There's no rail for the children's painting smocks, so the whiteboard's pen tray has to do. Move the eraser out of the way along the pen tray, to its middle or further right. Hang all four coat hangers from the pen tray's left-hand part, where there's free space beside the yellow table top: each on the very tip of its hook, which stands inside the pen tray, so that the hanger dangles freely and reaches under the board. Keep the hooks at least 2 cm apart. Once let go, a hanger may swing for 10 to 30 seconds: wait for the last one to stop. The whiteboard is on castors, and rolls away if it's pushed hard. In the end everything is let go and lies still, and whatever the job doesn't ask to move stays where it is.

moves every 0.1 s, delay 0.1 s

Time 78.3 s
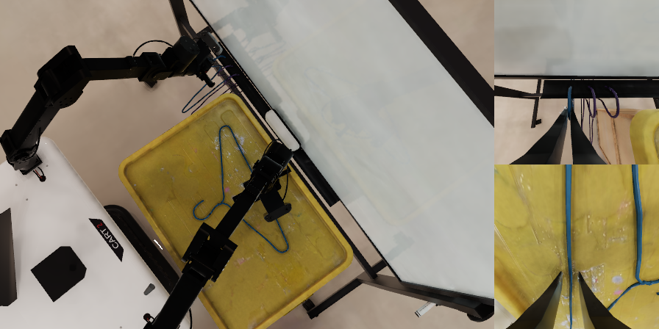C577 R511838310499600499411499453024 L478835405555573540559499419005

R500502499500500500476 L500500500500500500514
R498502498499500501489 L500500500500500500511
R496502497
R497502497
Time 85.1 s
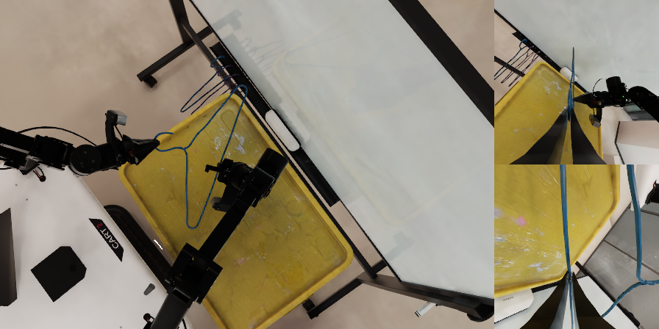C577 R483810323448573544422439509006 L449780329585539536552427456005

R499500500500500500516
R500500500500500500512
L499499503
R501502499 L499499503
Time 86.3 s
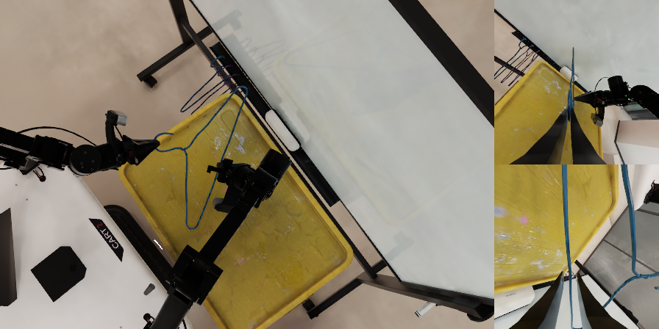C577 R486807321448573544422439509022 L448781329585539535552427456005

R515482471500499500526 L477493547502507513496
R509491471500499500521 L473493553503510517496
R502498482500498501511 L470495556503512519496
R499499493 L470496554503513520496
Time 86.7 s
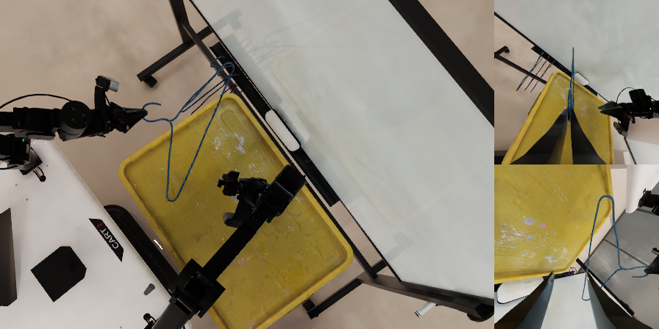C577 R492802311449573545421439510049 L440776350579551534561437452005

R498499499 L470501553503515521496
R498500500 L472504554503515522496
L475519552502517524496
L479530550503518526496
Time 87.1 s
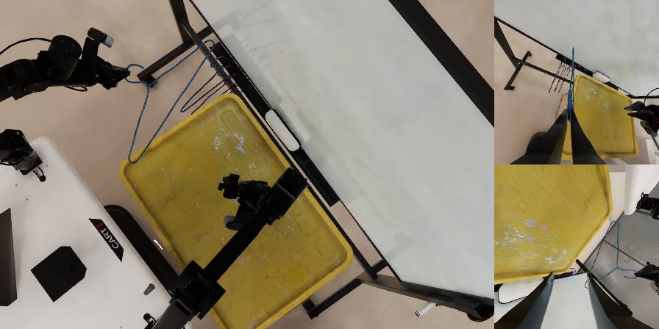C577 R492801310448573544421439509049 L429776375567569528569456443005

L488549536503518526496
L497560525503517525496
L508565518504515522496
L515564517506512518496
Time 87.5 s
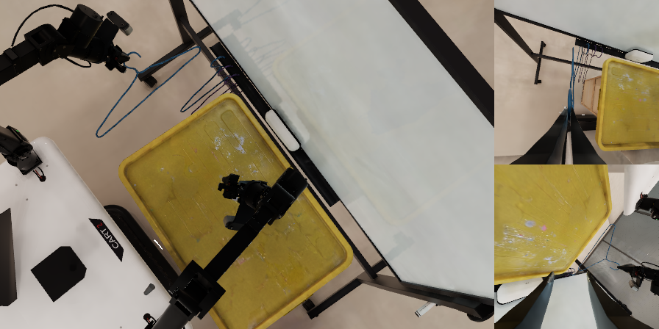C577 R492801310448573544422439508049 L425796389544587520568482429005

L531556519508509509496
L541550522510507502496
L552539525512504494496
L560528527513502487496
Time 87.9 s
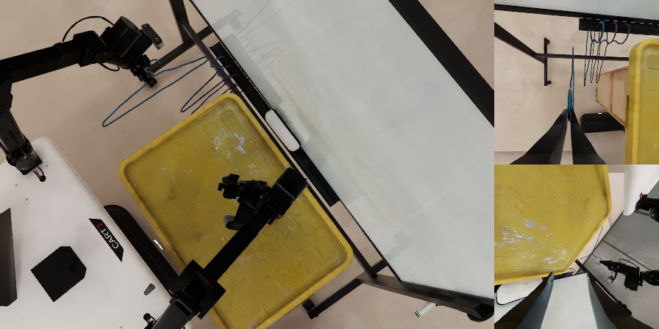C577 R492801310448573544422438508049 L436819396535591524561498421005

L566521528514501482496
L567519528513500481496
L559513526510500485496
L550507523507500489496
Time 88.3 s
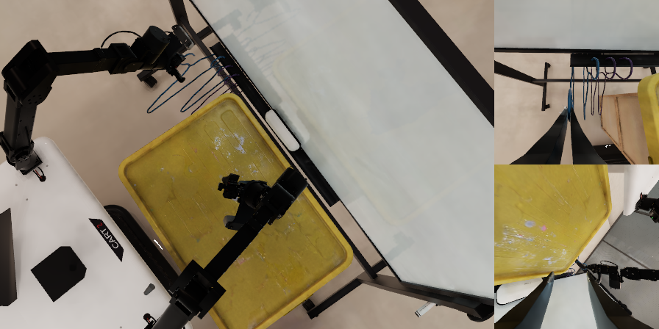C577 R492801310448573544422438508049 L459830406550578537559501419005

L536503517503500493496
L524502513501500497496
L511501506
L503501500
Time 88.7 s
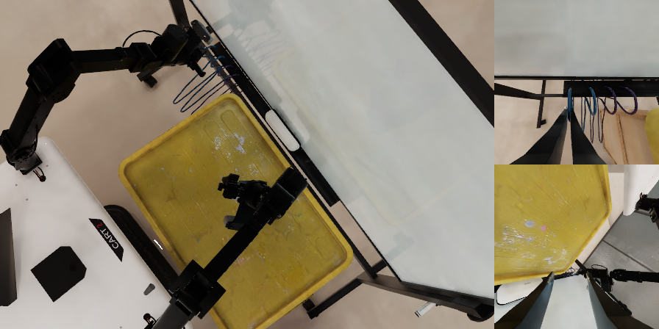C577 R492801310448573544422438508049 L472832412556572541559500419005

L500501498
L501500498
L501501498
hold
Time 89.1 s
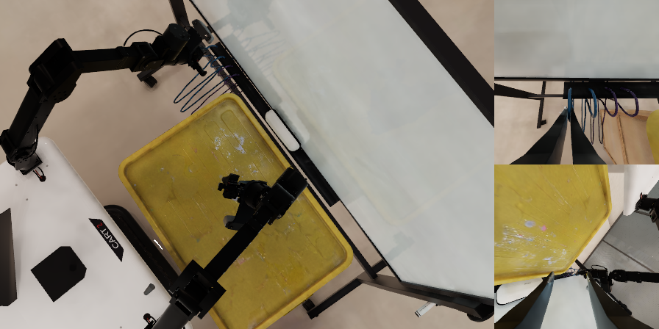C577 R492801310448573544422438508049 L472832413556572541559500419005

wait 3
L501502499
L501505499499500499496
L501508499
L502507499
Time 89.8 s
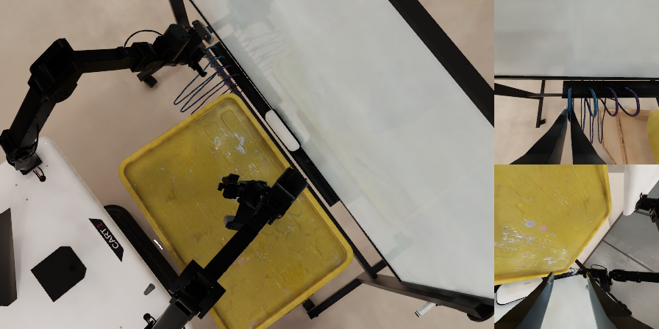C577 R492801310448573544422438508049 L472833412556573540559499419005

L501505499
L500504499
L500503500
hold
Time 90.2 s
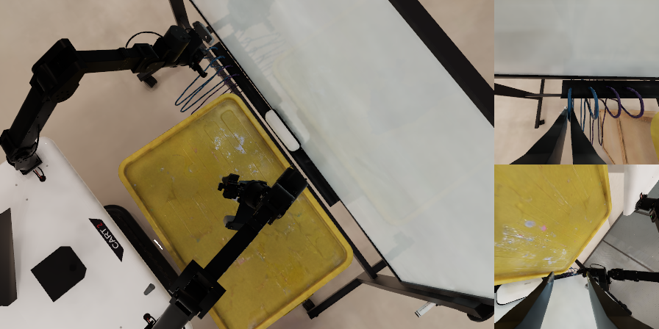C577 R492801310448573544422438508049 L473835412556572541559499420005

hold
hold
L500501499500501500514
L500501499500501500514
L500501499499501500511
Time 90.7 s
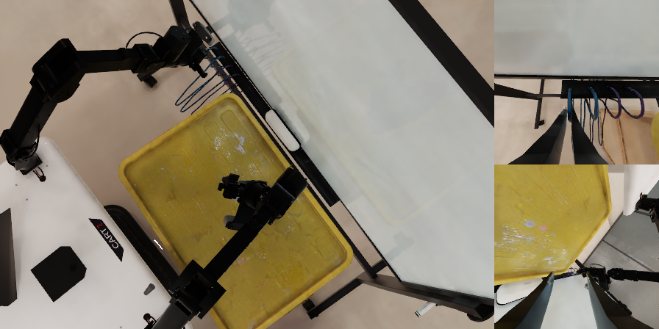C577 R492801310448573544422438508049 L473835412556572540559499419012

hold
hold
hold
hold
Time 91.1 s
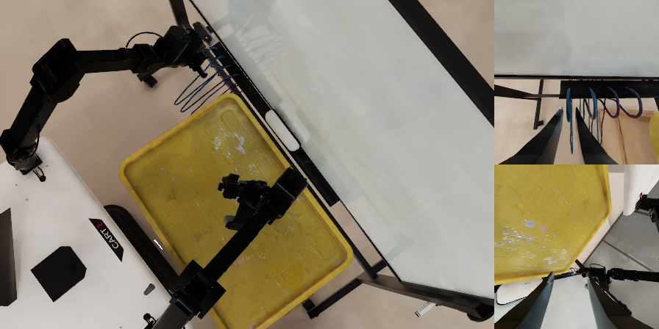C577 R492801310448573544422438508049 L473835412557572540559498419018

hold
hold
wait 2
L497495498
L494491496
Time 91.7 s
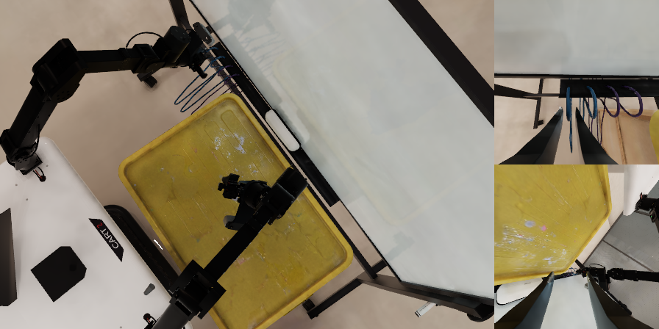C577 R492801310448573544422438508049 L473836412556573539559498419018

L488483491
L484474489
L478466484501499499522
L473461480501500499522
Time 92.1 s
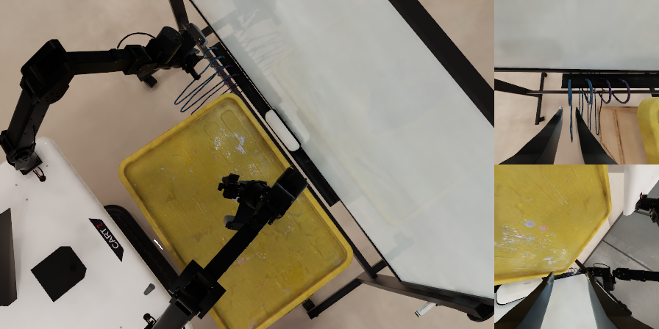C577 R492801310448573544422438508049 L467830408556573539559498419023

L475466484501499499522
L480474488501499500511
L488488493500500501506
L494496498
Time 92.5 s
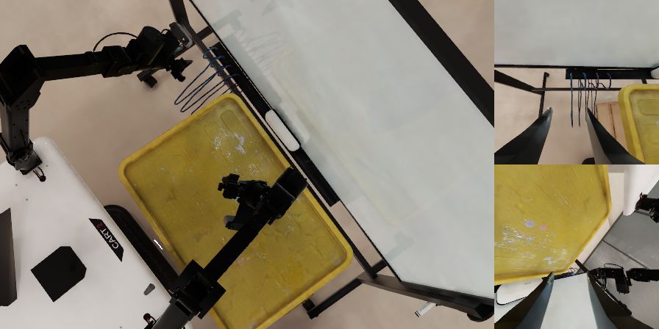C577 R492801310448573544422438508049 L459818402557572539559498419050

L498499500
hold
hold
hold
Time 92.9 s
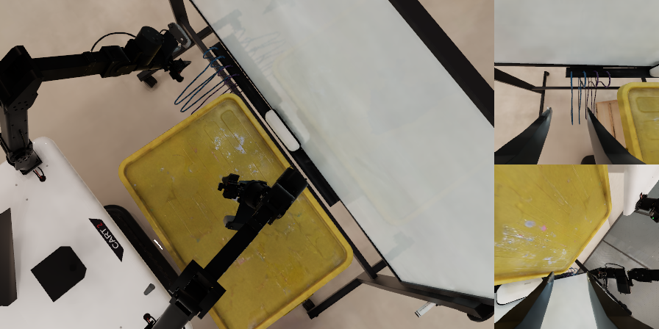C577 R492801310448573544422438508049 L459818402557573539559498419050

hold
hold
hold
hold
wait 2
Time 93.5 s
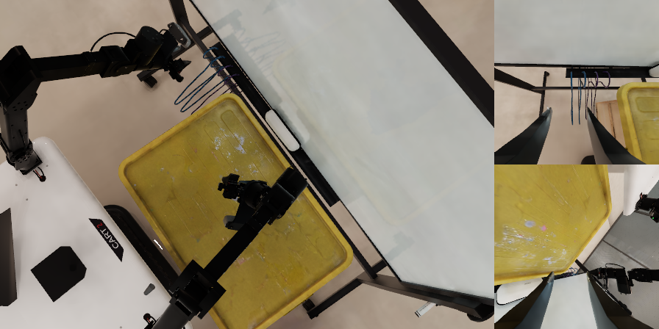C577 R492801310448573544422438508049 L459817402557572539559498419050

hold
hold
hold
hold
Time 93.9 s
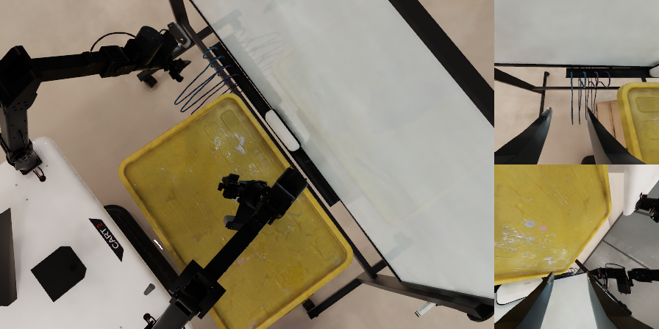C577 R492801310448573544422438508049 L459817402557572539559498419050

hold
hold
hold
hold
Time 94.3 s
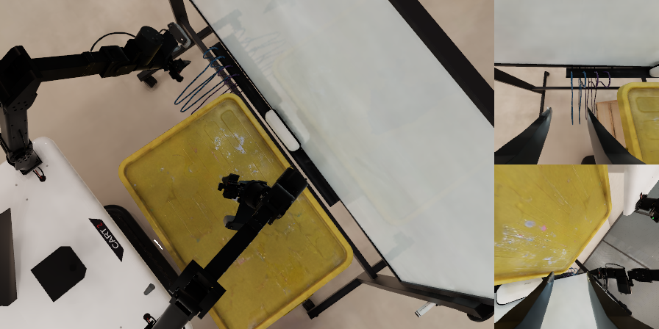C577 R492801310448573544422438508049 L459817402557572539559498419050

done
